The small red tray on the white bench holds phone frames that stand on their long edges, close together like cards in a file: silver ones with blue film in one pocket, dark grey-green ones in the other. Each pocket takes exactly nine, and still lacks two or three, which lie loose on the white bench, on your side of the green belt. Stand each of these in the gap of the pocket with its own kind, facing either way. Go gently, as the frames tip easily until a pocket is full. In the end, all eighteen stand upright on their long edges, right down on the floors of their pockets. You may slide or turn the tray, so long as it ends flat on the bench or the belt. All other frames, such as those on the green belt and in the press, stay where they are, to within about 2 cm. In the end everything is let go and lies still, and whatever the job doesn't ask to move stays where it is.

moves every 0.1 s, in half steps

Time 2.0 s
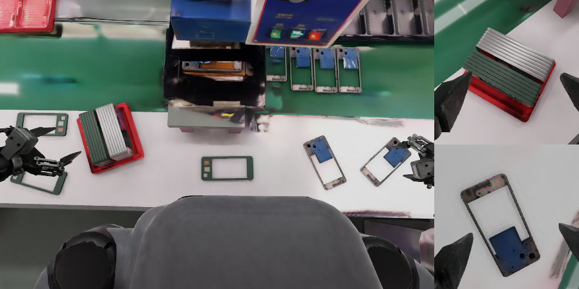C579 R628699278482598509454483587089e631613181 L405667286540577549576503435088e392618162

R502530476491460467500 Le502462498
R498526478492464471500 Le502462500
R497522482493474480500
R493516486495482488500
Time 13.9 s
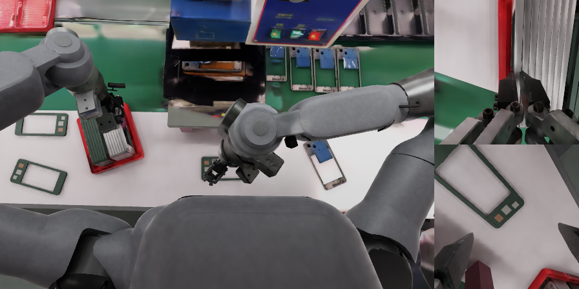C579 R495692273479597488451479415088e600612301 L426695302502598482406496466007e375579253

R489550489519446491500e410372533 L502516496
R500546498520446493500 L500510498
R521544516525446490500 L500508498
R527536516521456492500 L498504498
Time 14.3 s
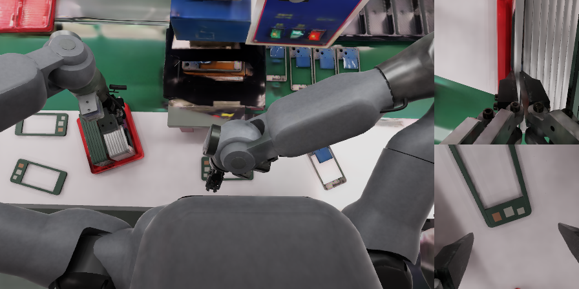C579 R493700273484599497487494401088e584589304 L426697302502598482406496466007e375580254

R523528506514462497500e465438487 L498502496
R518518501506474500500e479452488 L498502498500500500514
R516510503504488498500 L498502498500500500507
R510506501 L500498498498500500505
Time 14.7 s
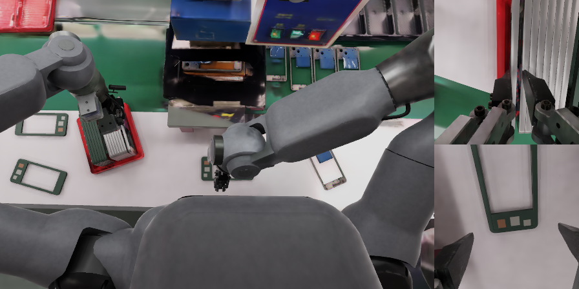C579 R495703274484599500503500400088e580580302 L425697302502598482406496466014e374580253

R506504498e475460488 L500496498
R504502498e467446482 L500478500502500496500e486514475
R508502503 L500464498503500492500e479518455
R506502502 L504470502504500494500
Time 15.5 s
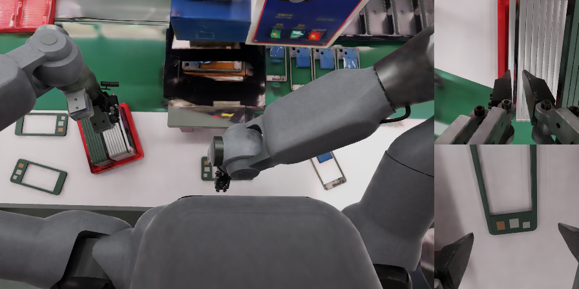C579 R495703274485599500504500400088e574570298 L425691302505598483406499466014e372581248

hold
hold
hold
hold
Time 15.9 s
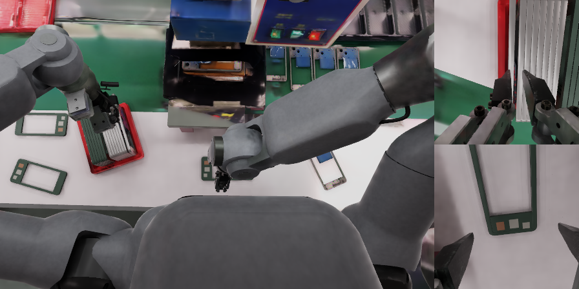C579 R496703274485599499504500400088e573570298 L425691302505598483406499466014e372581248

hold
hold
hold
R500514502 L502496498498494498514
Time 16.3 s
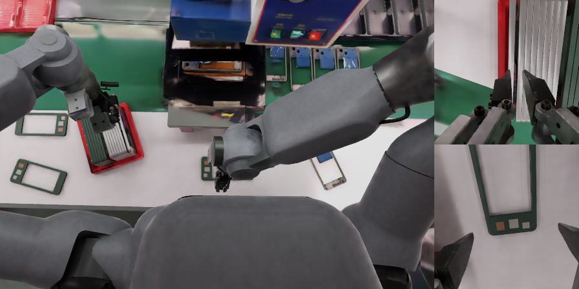C579 R495704274484599499504500400088e572570298 L425691301506598483406499465015e372581248

R498526502 L504492496496488496514
R498550502e464526523 L504484498490476497511
R496568504500498500500e458544533 L508476495484464495500
R502562502 L506470498480456495500
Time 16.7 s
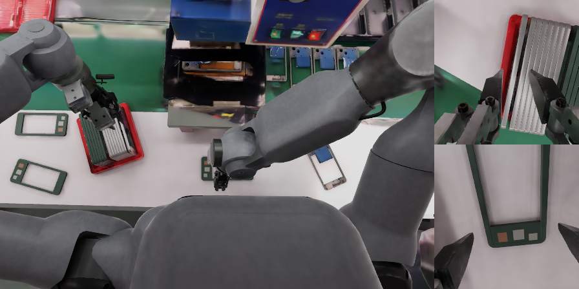C579 R495714274484599500505500400088e567575302 L428687299514596475415499447027e374578248

R502548498 L506468498478450496500e523462510
R500528500 L506466500478448496500e525460506
R502518500e505530514 L504466496476448496500
R500508502500500500479e511524509 L504466496475448494500
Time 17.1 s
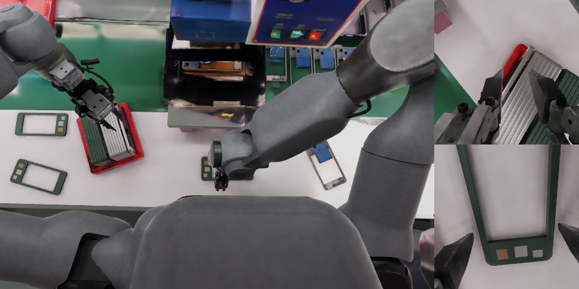C579 R495719274485599499505500400085e565581306 L431679298531589466441490420027e377573249

R498502498500500500479 L506466496475450494500
R496498502502500500485 L508466495475450494500e515472489
R496500500500500500492 L510468495475448494500e517466485
R496488500500500500492 L504468494476448498500
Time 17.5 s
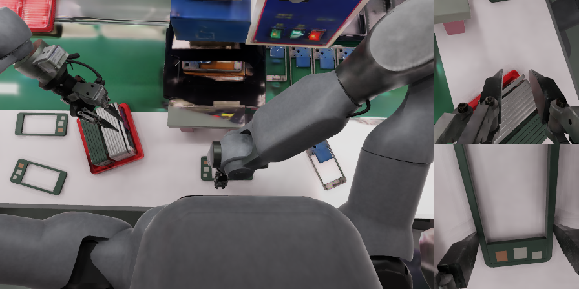C579 R495719274485599499504500400076e566581306 L434672296549580465473475407027e379569246

R498478500500500500491 L505468492476448496500
R494460504500502502490e525474484 L510466493477448494500
R492446505498506504490 L509466491475450494500e503484460
R479438514495520508490 L511466489475450494500e509478459
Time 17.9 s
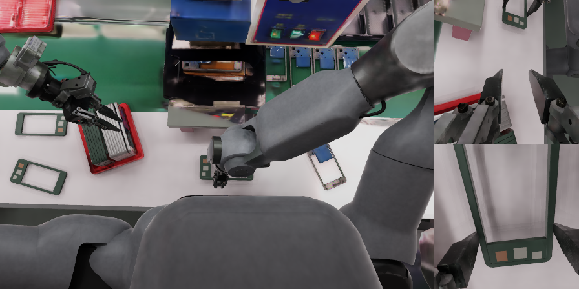C579 R494711274484599498499497400076e571577302 L436664295566571473508458409027e379567237

R471436520491530513490 L509468489475450494500
R460426531487540517490e549458462 L511468487475450494500
R455418535485550519490e549454456 L511468489473448494500
R451414546487552519490 L511468487473450494500
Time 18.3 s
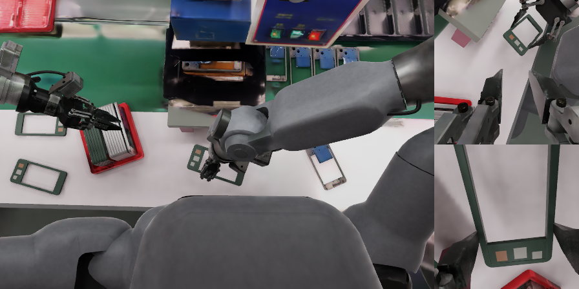C579 R487696278472596493469484406076e581570296 L439657294577563488537441428027e382562227

R453416544485550519490 L509470485475450494500
R451418544485550519490 L511468485475450494500
R453420542485552519490 L513468485473450494500
R453422540487552517490 L513470485473450494500
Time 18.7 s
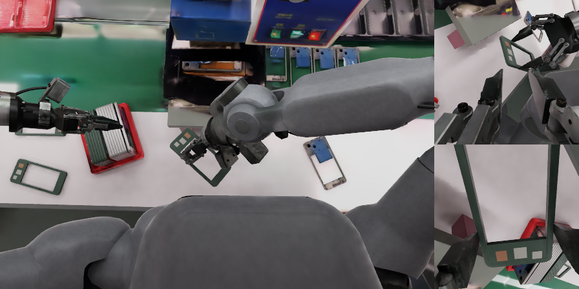C579 R478680285457590494439466428076e588565289 L441650292581558508555428458027e392553216

R453424540487552517490 L513470485473450494500
R453424540485550519490 L513470483475450494500e611424484
R455426539485550519490 L513472483475452494500e629420502
R455432539485548517490 L509484483478464496500
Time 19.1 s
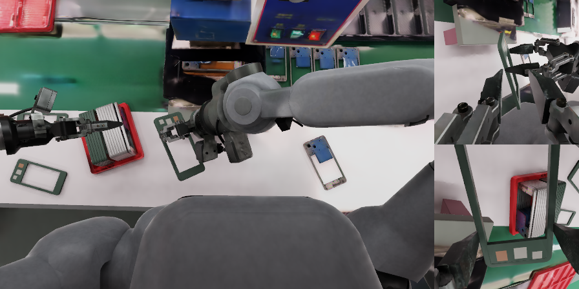C579 R468666292445583502423450461076e591562285 L443643290578556527560420492027e412540211

R456434535487546515490 L509490485484474495500
R464448529491536513490 L506494494492484499500e562472525
R471462518493526511490 L504498496496494500500e549476536
R485480509494514504490 L500506496
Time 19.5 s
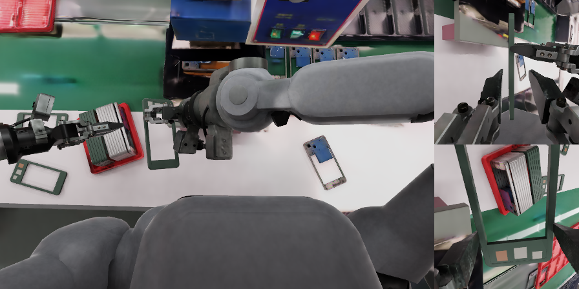C579 R462657298440579510420441485076e591561284 L444641289576556531559419502027e423535214

R494490504500504500490 L500504498
R498496502
Le509496509
Le509496509
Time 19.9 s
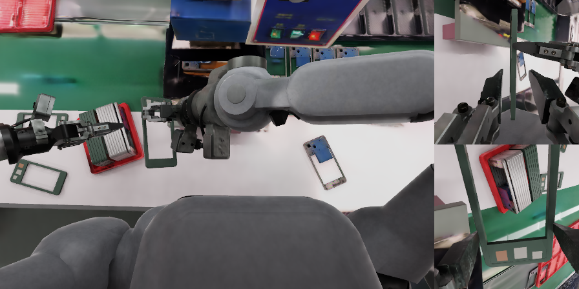C579 R461656298440579511420441486076e590560284 L444642289576557531559419502027e423535215

hold
hold
hold
L510506499
L522514498
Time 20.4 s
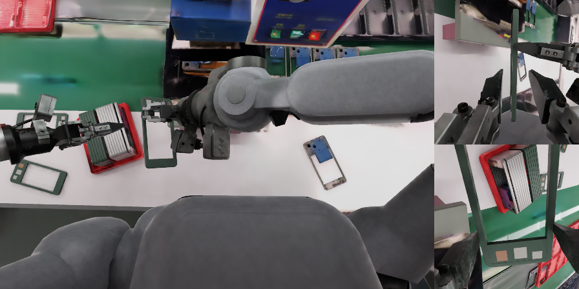C579 R461656298440579511420441486076e590560284 L445643289576557532559419503027e424534216

L544528497
L558538498
L552532492498502498490
L538522493498502498490
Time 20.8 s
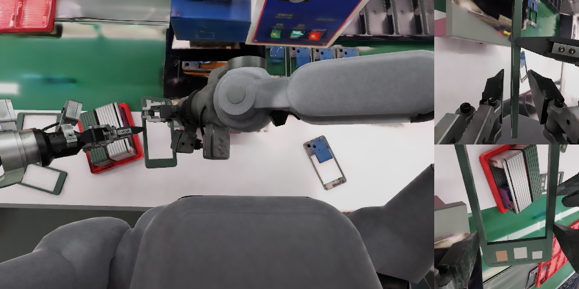C579 R461656298440579511420441486076e590560284 L454649289576557532559419503023e424534218

L520510499500502500475e505498514
L510504497500502500480
L502500500500500500490
L500500500500500500495
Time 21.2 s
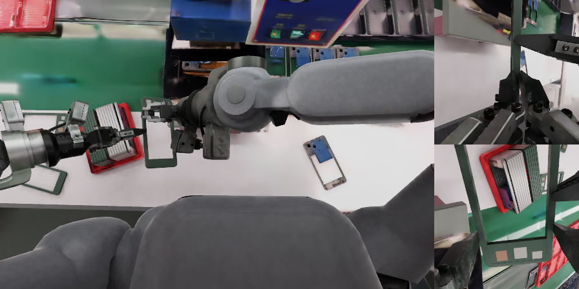C579 R461656298440579511420441486076e590560284 L456650289576557531559419503006e424534220

L500500500500500500495
L500500500500500500495
R500500500500500500514
R500500500500500500513
R500500500500500500510
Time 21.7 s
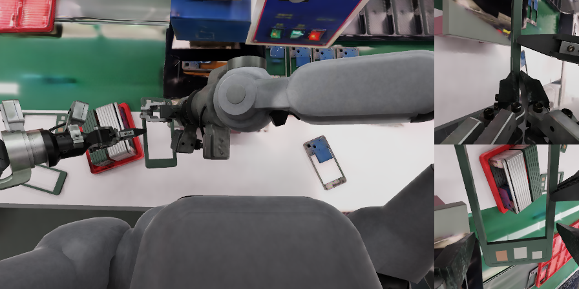C579 R461656298440579511420441486086e590560283 L456650289576557531559419503006e424534220

hold
hold
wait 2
R514482497
R526466494
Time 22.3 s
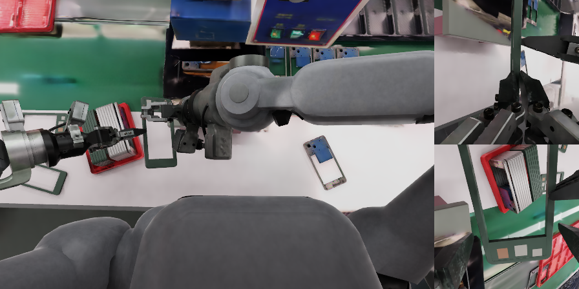C579 R463654298440579511420442486088e593560282 L456650289576557531559419503006e425534220

R534464495496506502500 L494504500498500502495
R540474497490512505500 L486506501498498506495
R550492500480522505500 L456520507495494520495
R558508504474532504500 L433530511490492531495
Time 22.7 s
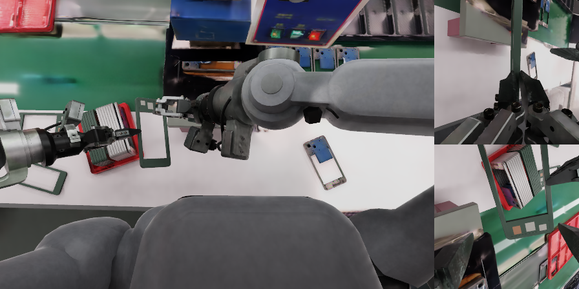C579 R472650297439579511421438503088e603563276 L450653289569565531567426506006e429533221

R569520507468542502500 L405542517487488543495
R575522504464544503500 L389550518486486551495e549490518
R577524506466546501500 L383552517484488553495e538494521
R577526506466546501500 L383548521484488553495
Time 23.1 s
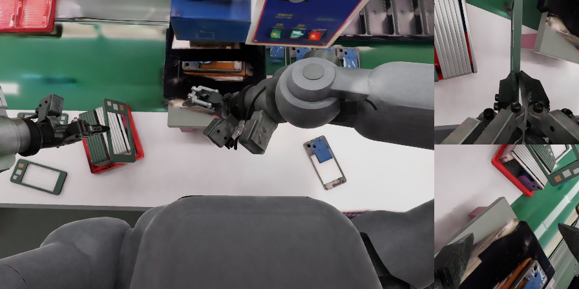C579 R487654298442581510430443543088e615569269 L427663293537588529587456521006e438531227

R578526502466546499500e557544462 L385548521484486553495
R580528502466548497500 L385552517484488553495e514502553
R578528500468546496500 L405546511485490543495e482504533
R580532500467546494500 L431532515490492533495
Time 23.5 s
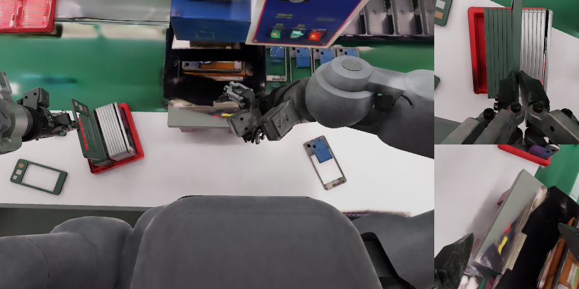C579 R503660299448585509449460577088e625577261 L405672296501598521594492533006e442531237

R580534498469548492500 L457520509494496521495
R582534498469550490500 L478512504495500510495e463502493
R582536494471548490500 L490504503e443500464
R582538496473548490500e517502457 L505498508
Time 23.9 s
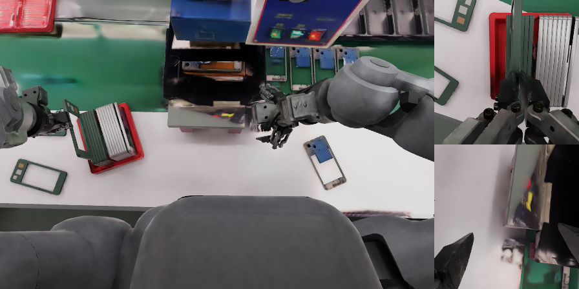C579 R520667298457590507479482596088e631581253 L400675297494598518594500534006e438531238

R582542492473550488500e498460448 L502498504
R588544495477552484500 Le457504467
R594546493479552484500 Le447506460
R598548493481552481500 L505496508
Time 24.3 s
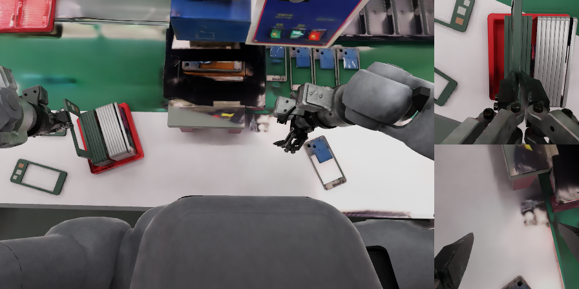C579 R536676296468595505516500599088e627569244 L401675297494598518594499534006e432532233

R598552491483554481500e443412466
R597556487485554481500e444426478 Le466506474
R597558483487554483500 Le460508471
R595560479489556485500 L502498502
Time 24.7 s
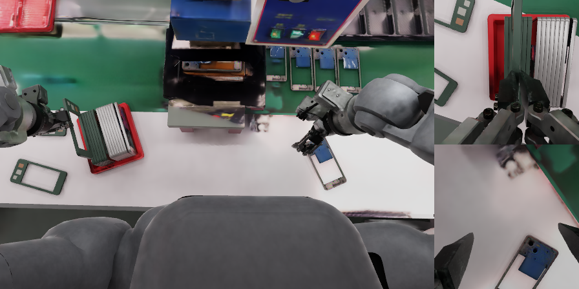C579 R555686295481598506554505584088e618557239 L400675297494598518594499534006e429532231

R590562475491556487500e472472502 L500500500
R590564473493556486500e467470512
R588562473495552488500 Le477506484
R580560470497550492500 Le479506484
